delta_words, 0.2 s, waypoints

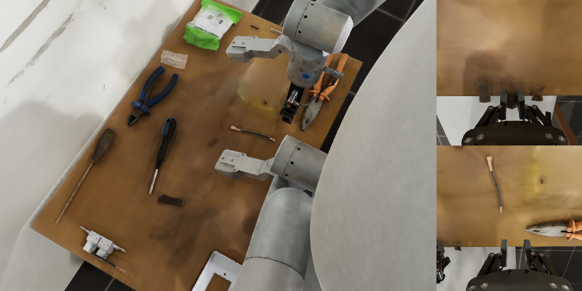R 144 760 417, 0 100 0, 48 0 88, 23. L 124 836 232, 1 100 0, 47 0 88, 15. Camera 862, 0 91 41, 100 0 0

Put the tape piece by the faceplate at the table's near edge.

R right 0 tipaway 0 close 1 L down 13 tipaway 0 close 4
